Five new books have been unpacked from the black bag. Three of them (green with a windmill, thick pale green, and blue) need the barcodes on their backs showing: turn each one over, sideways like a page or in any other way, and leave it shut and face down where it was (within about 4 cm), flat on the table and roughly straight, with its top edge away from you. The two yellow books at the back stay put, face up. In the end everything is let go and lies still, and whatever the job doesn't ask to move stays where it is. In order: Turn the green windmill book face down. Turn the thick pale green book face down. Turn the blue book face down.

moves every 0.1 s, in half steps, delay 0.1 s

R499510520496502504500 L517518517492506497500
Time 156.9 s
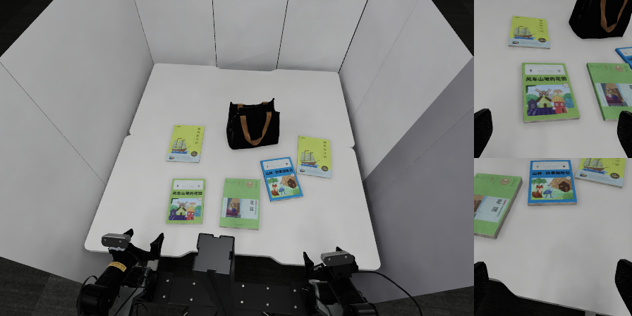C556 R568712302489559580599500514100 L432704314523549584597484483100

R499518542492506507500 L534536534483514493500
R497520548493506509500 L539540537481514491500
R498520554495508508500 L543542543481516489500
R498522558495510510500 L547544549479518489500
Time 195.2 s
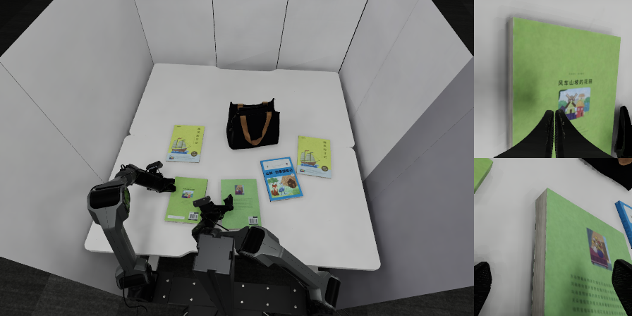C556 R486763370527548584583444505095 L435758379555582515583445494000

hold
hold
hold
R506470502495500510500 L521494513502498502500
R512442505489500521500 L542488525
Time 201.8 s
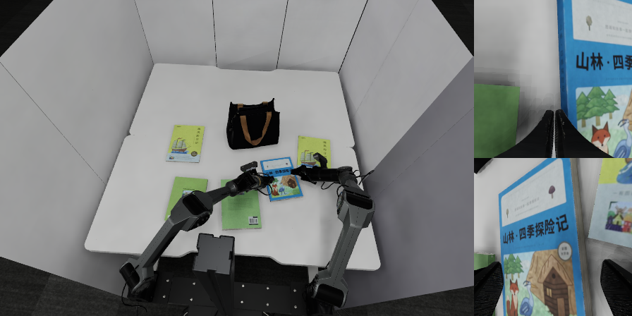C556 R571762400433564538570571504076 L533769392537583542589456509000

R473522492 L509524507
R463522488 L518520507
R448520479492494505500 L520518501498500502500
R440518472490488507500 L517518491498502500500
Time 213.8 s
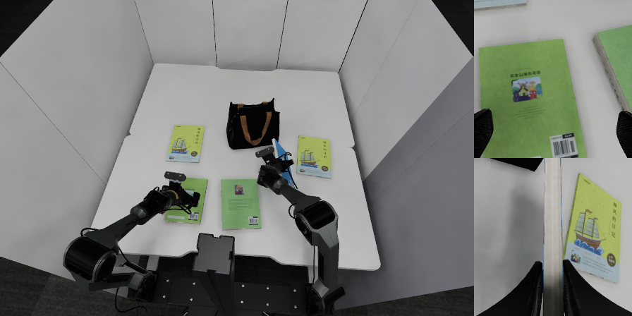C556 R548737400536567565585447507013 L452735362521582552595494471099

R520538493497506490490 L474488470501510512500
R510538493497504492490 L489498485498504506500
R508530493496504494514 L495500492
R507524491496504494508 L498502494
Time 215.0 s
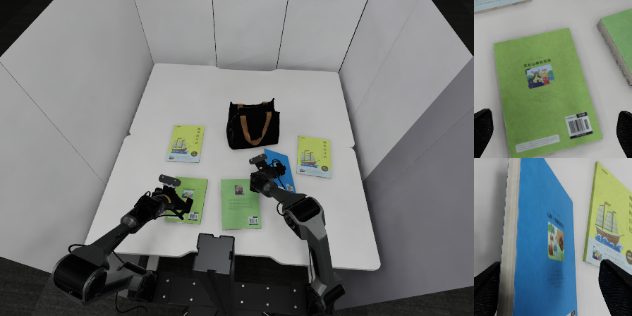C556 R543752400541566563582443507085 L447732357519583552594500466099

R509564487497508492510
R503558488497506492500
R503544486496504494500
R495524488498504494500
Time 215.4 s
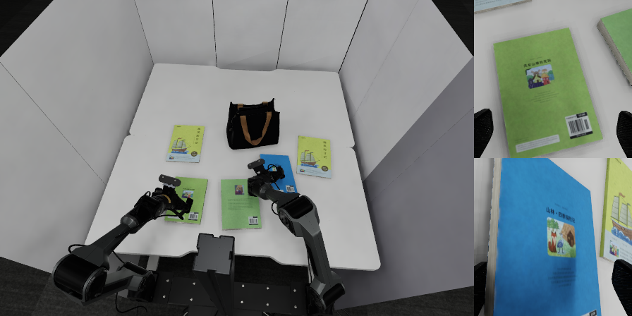C556 R543759399543566562581442506095 L447732357519583552594500466099

R489512489498506496500
R485508489498506496500
R491508487496506494500
R497514482493506492500
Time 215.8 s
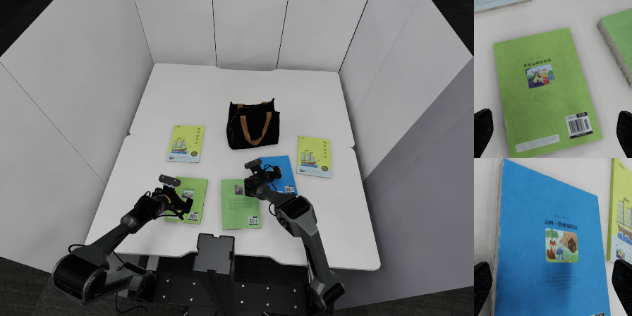C556 R539758400541565564582443505095 L447732357519583552594500466099

R499518480491506493500
R499518480491506493500
R497518480491506493500
R503520480493506492500
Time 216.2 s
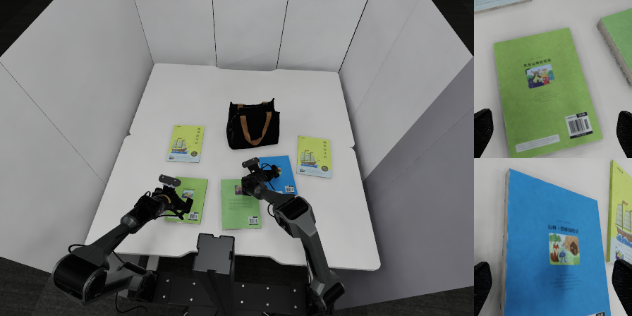C556 R537756401542565564582443505095 L447732357519583552594500466099

R507524480491506493500
R511526479491504493500
R513526481491504493500
R513526481493504492500
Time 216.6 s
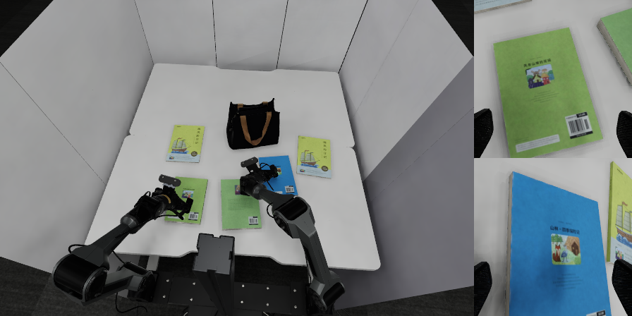C556 R536755400542565564582443504095 L447732357519583552594500466099

R513526481493504492500
R511524483494504494500
R507518487494502496500
R505510492
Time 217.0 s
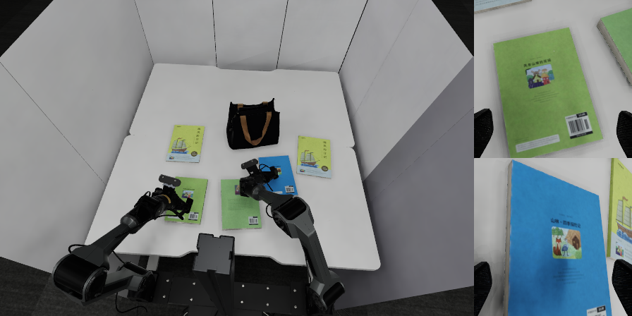C556 R537758399544565562580441505095 L447732357519583552594500466099

R504504496
hold
hold
hold
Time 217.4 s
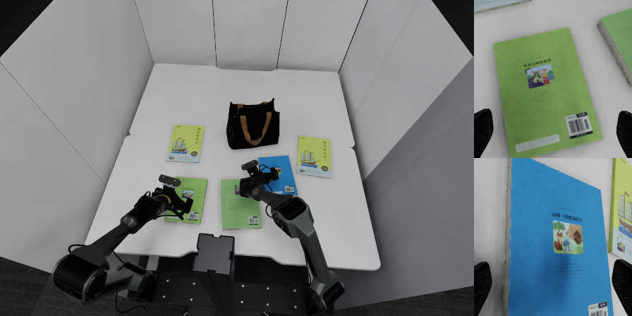C556 R537759398545566561580440505095 L447732357519583552594500466099

R496464500
R494430500
R503414486502500504500
R510412473505500508500
R517426459503500512500
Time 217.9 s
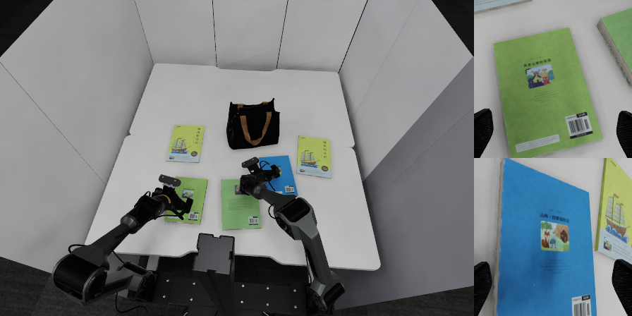C556 R538750396545566560580440506095 L447732357519583552594500466099

R523438452501500512500
R524452442499498514500
R526462436501496516500
R528470436501496518500
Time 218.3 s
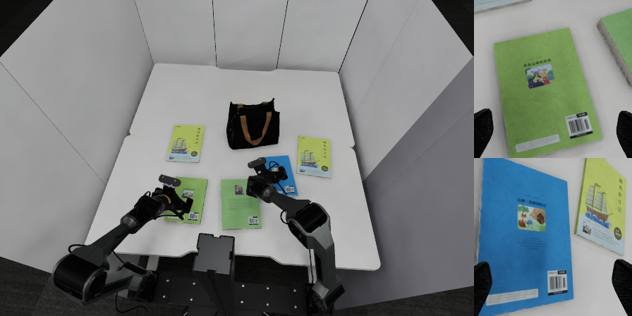C556 R544740385542569559583445506095 L447732357519583552594500466099

R519478455501496516500
R514480463503498516500
R512482467503498514500
R514484469503500514500
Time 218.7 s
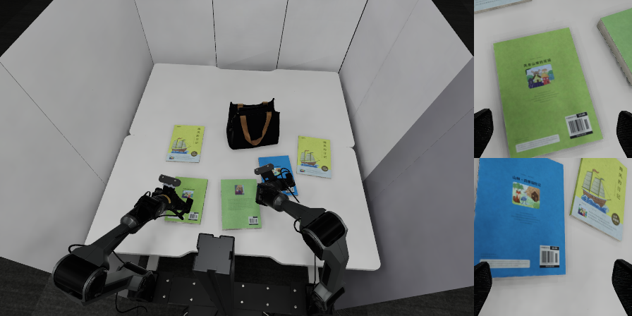C556 R547737377537572559586449508095 L447732357519583552594500466099

R510486475503500512500
R509488481503500512500
R507490485503500510500
R505490490503500510500
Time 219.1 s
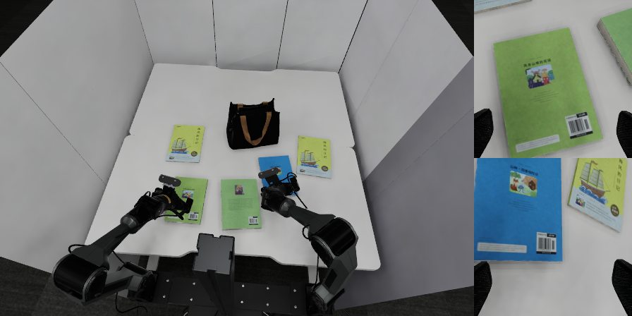C556 R549736372534573559587452509095 L447732357519583552594500466099

R505490490503500510500
R505490490503500510500
R505490490503500510500
R502492496503500508500
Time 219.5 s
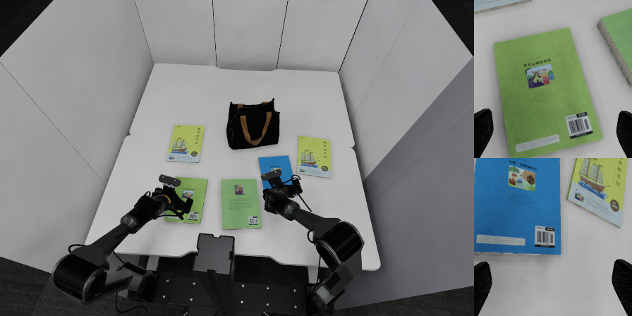C556 R551735370533574559588454509095 L447732357519583552594500466099

R500492500502500506500
R498494504502500506500
R498494504502500506500
R498494504502498506500
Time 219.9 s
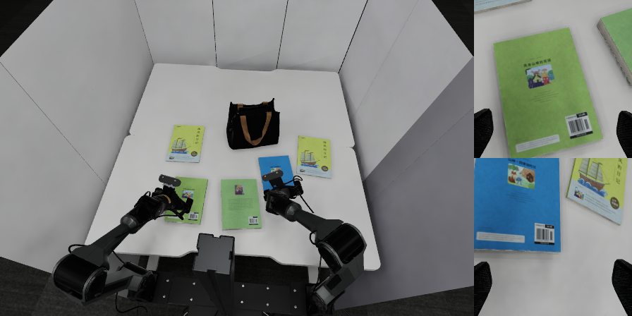C556 R551735369532574559589455508095 L447732357519583552594500466099

R496494506502498506500
R496496504
R498498502
hold
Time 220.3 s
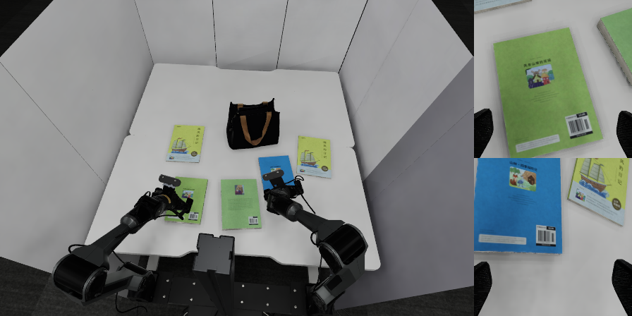C556 R551734369531574559590457508095 L447732357519583552594500466099

hold
hold
hold
hold
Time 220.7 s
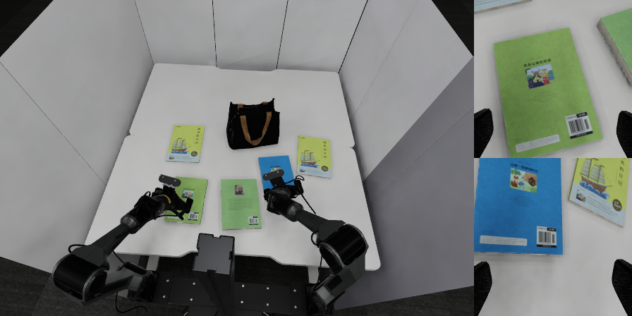C556 R551734369530574560590457508095 L447732357519583552594500466099

hold
hold
hold
hold
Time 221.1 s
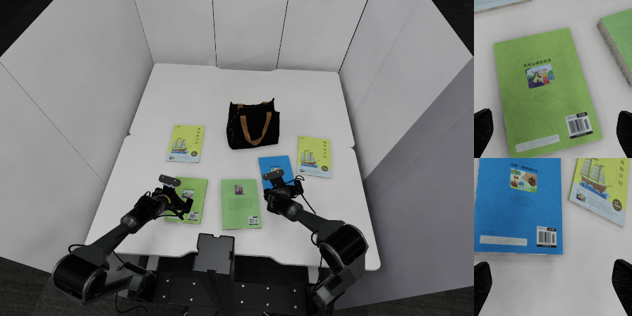C556 R551734369530574560590457508095 L447732357519583552594500466099

hold
hold
hold
hold
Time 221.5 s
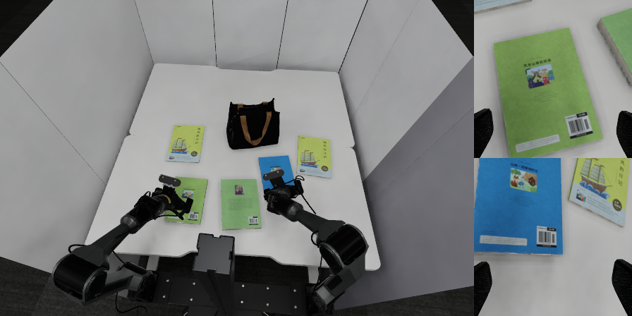C556 R551734369530574560590457508095 L447732357519583552594500466099

hold
hold
hold
hold
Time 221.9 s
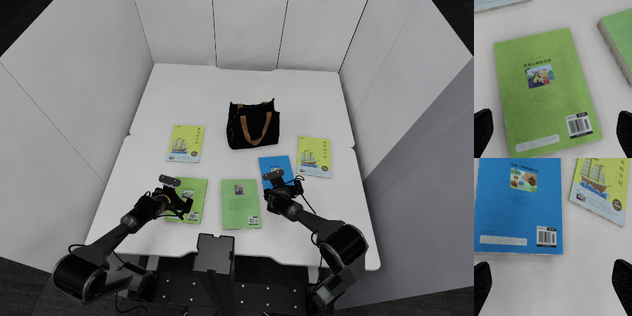C556 R551734369530574560590457508095 L447732357519583552594500466099

done
